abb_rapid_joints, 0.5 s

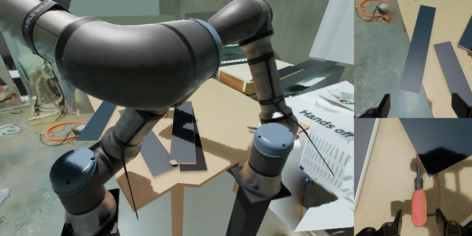R joints -49 -117 -97 -56 90 6, 556 -7 49, 0 0 -100, 57 -82 0, 52. L joints -43 -53 -111 -86 70 41, 371 369 403, 46 -1 -89, 3 -100 3, 88. Camera -401 111 584, 83 -18 -53, -22 -98 0
T_ROB_R: MoveAbsJ [-49.4,-117.1,-97.4,-55.7,89.9,5.6], vmax, fine, tool0;
T_ROB_R: g_MoveTo 51.8;
T_ROB_L: MoveAbsJ [-43.3,-53.3,-111.4,-86.1,70.1,40.6], vmax, fine, tool0;
T_ROB_L: g_MoveTo 87.6;

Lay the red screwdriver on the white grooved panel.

T_ROB_R: MoveAbsJ [-49.6,-120.0,-98.1,-51.9,89.9,5.2], vmax, fine, tool0;
T_ROB_R: g_MoveTo 11.7;
